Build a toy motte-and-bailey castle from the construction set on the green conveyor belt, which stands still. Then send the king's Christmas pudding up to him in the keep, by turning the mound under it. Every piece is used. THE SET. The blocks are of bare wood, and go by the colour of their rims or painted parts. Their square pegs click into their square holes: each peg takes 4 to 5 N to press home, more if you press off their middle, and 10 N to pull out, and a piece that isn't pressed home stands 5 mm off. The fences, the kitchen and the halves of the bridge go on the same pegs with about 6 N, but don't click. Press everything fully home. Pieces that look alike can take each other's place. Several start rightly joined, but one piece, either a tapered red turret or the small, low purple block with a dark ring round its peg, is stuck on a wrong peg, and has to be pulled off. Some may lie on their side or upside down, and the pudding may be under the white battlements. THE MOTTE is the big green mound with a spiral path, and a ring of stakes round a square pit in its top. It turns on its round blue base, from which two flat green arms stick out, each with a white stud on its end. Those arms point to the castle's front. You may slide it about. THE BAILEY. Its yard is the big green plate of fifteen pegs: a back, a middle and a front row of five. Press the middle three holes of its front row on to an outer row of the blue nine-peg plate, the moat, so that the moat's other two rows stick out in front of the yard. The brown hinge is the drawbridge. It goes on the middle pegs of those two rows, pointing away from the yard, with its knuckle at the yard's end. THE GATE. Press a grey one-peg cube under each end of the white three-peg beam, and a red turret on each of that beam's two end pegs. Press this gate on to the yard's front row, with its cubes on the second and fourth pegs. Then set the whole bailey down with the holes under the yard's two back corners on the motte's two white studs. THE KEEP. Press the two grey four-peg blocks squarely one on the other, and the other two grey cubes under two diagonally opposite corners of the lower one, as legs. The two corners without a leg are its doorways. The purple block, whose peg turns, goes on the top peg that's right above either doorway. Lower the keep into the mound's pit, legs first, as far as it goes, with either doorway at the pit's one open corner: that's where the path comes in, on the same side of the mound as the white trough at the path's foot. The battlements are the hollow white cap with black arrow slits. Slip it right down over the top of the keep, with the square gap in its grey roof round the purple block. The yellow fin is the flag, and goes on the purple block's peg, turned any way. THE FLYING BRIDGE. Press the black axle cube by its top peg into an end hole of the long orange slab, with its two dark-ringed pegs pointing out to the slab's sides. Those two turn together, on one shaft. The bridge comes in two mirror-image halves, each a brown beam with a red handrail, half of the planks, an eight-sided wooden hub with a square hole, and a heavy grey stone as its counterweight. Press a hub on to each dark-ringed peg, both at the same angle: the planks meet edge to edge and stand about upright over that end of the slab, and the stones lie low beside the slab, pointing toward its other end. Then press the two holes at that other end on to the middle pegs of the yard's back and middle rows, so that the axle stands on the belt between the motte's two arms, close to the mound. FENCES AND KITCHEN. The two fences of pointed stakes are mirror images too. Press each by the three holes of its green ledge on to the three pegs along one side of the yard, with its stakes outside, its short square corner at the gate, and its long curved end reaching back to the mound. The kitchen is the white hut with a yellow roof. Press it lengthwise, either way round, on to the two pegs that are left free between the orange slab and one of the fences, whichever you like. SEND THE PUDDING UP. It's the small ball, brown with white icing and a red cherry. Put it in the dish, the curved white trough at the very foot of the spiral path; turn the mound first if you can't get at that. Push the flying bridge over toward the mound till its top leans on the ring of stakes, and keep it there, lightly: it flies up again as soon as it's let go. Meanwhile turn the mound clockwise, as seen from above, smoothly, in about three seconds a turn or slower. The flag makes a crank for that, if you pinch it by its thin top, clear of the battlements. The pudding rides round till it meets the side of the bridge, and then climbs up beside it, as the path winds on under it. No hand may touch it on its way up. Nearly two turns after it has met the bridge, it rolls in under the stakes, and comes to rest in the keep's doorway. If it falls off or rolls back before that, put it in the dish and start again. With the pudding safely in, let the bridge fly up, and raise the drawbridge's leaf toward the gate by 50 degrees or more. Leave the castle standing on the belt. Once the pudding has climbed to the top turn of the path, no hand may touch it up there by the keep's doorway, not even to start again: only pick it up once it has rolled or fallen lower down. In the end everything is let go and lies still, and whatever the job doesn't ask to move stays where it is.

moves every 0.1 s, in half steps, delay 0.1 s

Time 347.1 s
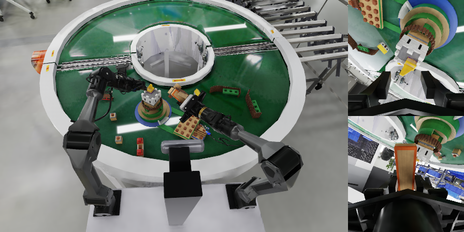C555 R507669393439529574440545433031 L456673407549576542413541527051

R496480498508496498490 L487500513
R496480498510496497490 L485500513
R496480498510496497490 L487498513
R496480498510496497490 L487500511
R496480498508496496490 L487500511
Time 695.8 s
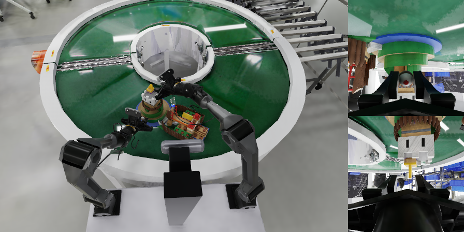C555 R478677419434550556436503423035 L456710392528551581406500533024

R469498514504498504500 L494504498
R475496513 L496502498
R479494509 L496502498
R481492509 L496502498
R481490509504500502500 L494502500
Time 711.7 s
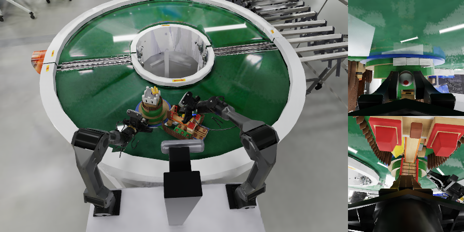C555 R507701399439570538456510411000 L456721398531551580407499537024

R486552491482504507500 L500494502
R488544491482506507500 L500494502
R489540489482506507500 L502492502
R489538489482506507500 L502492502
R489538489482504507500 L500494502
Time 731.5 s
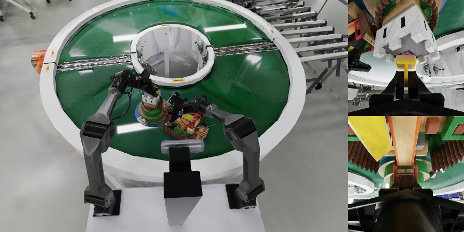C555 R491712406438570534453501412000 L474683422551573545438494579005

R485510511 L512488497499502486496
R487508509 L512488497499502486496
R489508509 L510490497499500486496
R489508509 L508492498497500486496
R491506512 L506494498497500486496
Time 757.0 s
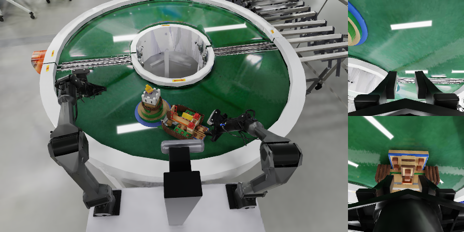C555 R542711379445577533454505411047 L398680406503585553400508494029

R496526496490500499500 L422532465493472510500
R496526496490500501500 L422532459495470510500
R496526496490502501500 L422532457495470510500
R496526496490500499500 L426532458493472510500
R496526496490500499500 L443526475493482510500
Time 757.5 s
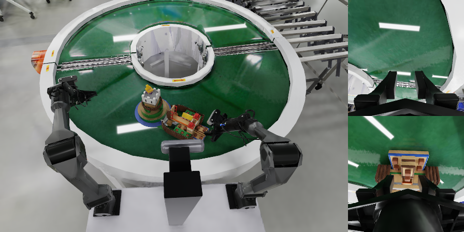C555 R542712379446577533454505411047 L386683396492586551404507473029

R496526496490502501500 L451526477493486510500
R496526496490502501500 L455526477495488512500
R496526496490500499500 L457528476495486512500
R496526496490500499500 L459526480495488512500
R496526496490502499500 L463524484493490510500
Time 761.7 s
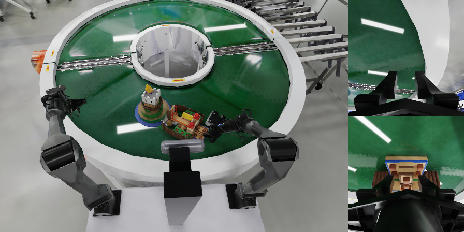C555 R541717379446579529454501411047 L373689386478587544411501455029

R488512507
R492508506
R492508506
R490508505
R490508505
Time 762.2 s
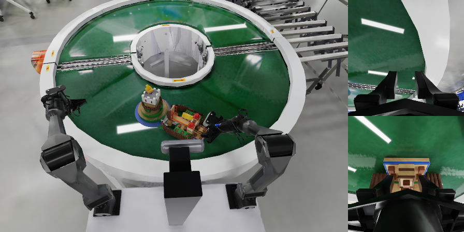C555 R539720380447579529454501411047 L373689386478587544411501455029

R492504504
R496498502
R498496500
R498496500
R498496500
R498496500
R498496500
R498496500
R498496500
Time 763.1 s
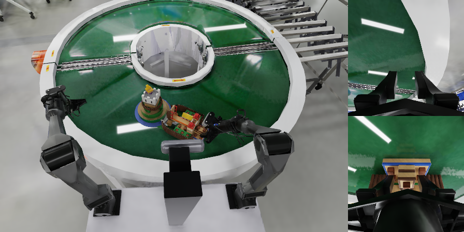C555 R538721381446579529454501411047 L373689386478587544411501455029

hold
hold
R498498498502500502460
R498498498502500502460
R500500498500500502468
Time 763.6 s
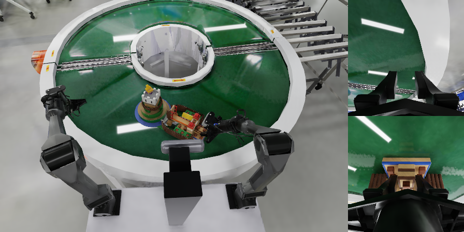C555 R538721381446579530454501411032 L373689386478587544411501455029

R500500498500500500470
R500498498500500500470
R500498498500500500470
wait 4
R500494500493500486490
R500490502486500471490
R502486504480502461490
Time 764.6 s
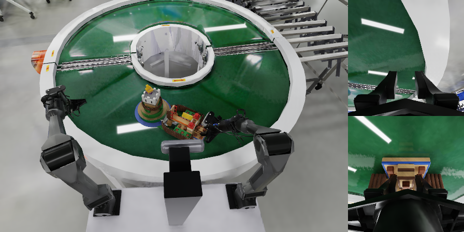C555 R538720381449581528454501411031 L373689386478587544411501455029

R502486504478502457490
R502486504478502457490
R500484506478502457490
R500486506480502457490
R498486506480502457490
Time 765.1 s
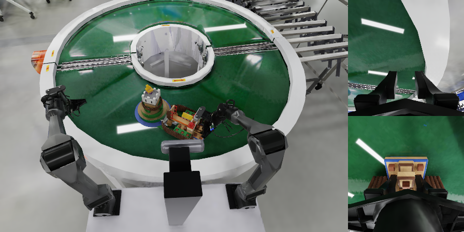C555 R538718381474596513454500411031 L373689386478587544411501455029

R500490506488502469490
R502494506495502484490
R502498506500500494490
R502498504
R502498504
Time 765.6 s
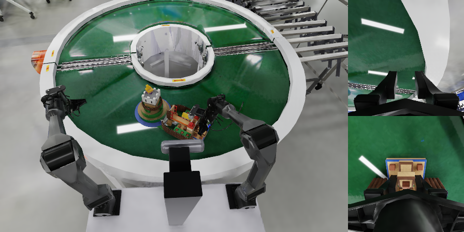C555 R537716381489599505454500411031 L373689386478587544411501455030

R502500504
R502500504
R502498504
R502498504
R502500504
R502500506
R502498504
R502498504
R500500506511498511516
R500500506519498525516
R500500504524498537512
R499496514530500542500
R499494518532500542500
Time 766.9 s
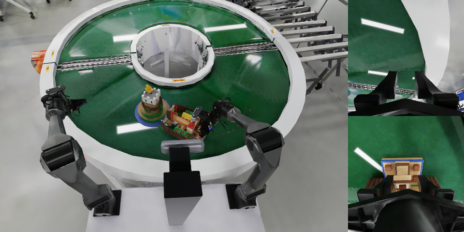C555 R537717379472595511454497411045 L373689386478587544411501455030

R499494516532500540500
R499494516534500540500
R499492514532500540500
R501492514524502527500
R503492514515502513500
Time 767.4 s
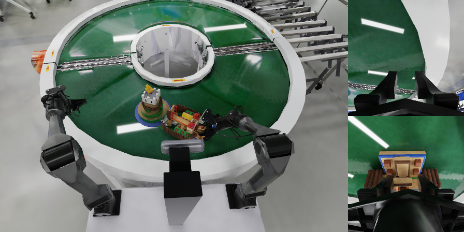C555 R535717380446580526455499411045 L373689386478587544411501455030

R503494510508502502500
R506498506
R506498504
R506498504
R506498504
R506498504
R506498504
R506498504
R504500504
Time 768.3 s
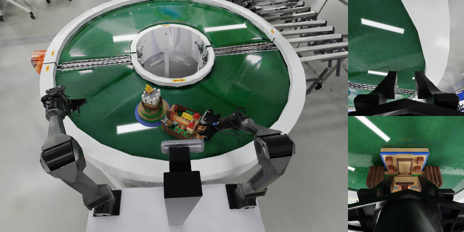C555 R536716382445579529454501411045 L373689386478587544411501455030

hold
hold
hold
hold
R500500500500502502460
R500500500500502502460
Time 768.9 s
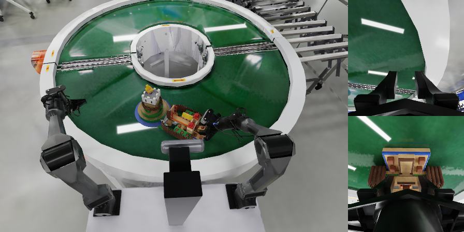C555 R536716382446579529454501411038 L373689386478587544411501455030

R500500500500500500470
R500500498500500500470
R500500498500500500470
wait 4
R498496502493500486490
R496492504486500473490
R496490508480502463490
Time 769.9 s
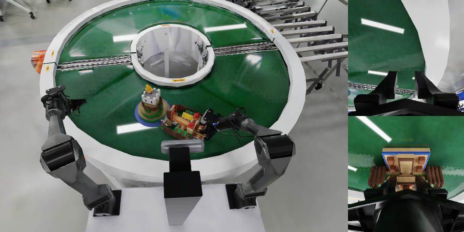C555 R536716382450582528453501412031 L373689386478587544411501455030

R494490508478500457490
R492490508476500457490
R493490510479502455490
R493490510479502455490
R493490510481502455490
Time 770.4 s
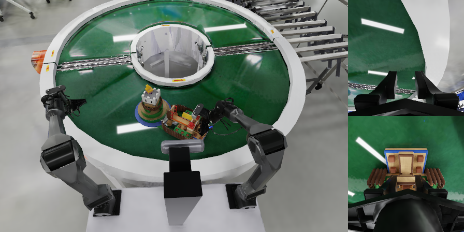C555 R534714383474595514454500411031 L373689386478587544411501455030

R496494508488502469490
R500496508495502484490
R500498506500500492490
R500498506
R500498506
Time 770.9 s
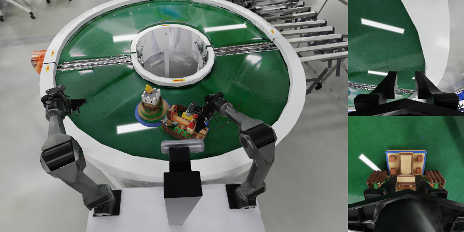C555 R534714383488599506454500411031 L373689386478587544411501455030

R502498506
R502498506
R502498506
R502498506
R500498506
R500498506
R500498506
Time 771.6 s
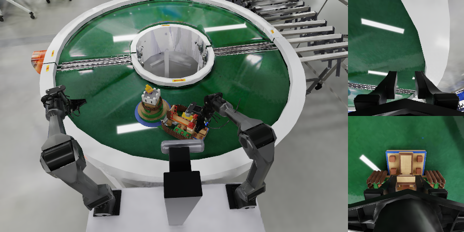C555 R533714383489599506454500411031 L373689386478587544411501455030

R502498506
R502498506
R500498502500500500523
R500500500500500500523
R500496500500500500519
R500494502
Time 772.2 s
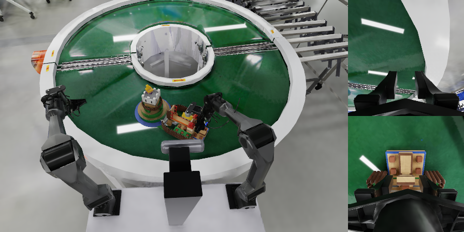C555 R533714383490599505454500411053 L373689386478587544411501455030

R500482502
R500470502
R502458502
R502450502
R502460502
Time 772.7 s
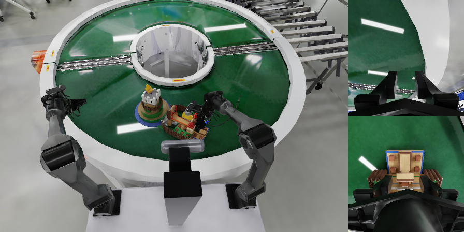C555 R533710383490599504454499411053 L373689386478587544411501455030

R504476504
R504488504
R504490504
R504490504
R504490504
R504490504
R504490506
R504492504
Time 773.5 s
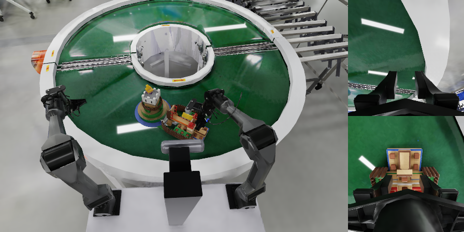C555 R533707382490599504454499411053 L373689386478587544411501455030

R504496504
R504496504
R504498504
R504498504
R504498504
R504498504
R504498504
R502498502
R502498502
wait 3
R523488519504512500500
R544476535508526502500
R538478530506524502500
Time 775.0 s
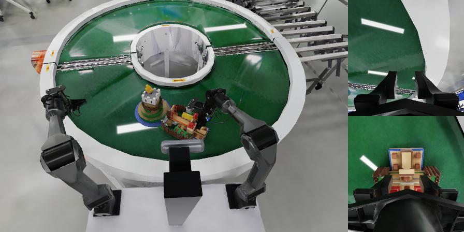C555 R536705385489599507449500414053 L373689386478587544411501455030

R548480533508528502500
R556484537510532503500
R546488531508526500500
R554488533510528501500
R560486539512532503500
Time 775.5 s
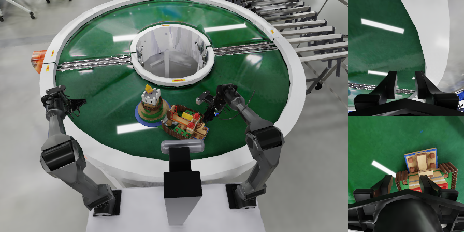C555 R547701390490599512433502426053 L373689386478587544411501455030

R550488535512528503500
R556488535512530503500
R562486538514534503500
R552488531512528501500
R558486531514530501500
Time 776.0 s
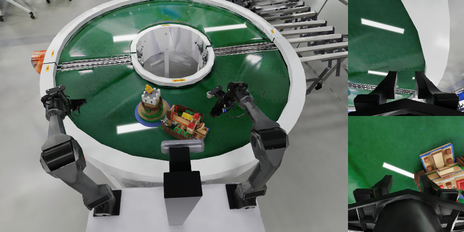C555 R558699395491598519419504441053 L373689386478587544411501455030

R566486532514532501500
R556488529514526501500
R563488528514528501500
R569486528514532501500
R559488523514528501500
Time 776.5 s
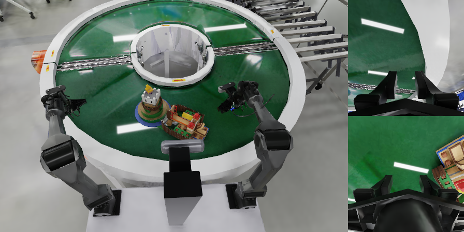C555 R570696399495596526409506459053 L373689386478587544411501455030

R565488522514530501500
R573484522516532501500
R563488520514526501500
R567486518516528499500
R575484516516532499500
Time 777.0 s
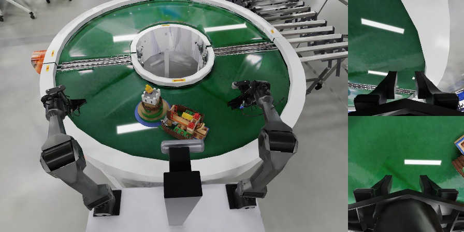C555 R584694400499595532402506480053 L373689386478587544411501455030

R565486516516528499500
R569484514516530499500
R575482512518532499500
R567484512516526499500
R574482510516528497500
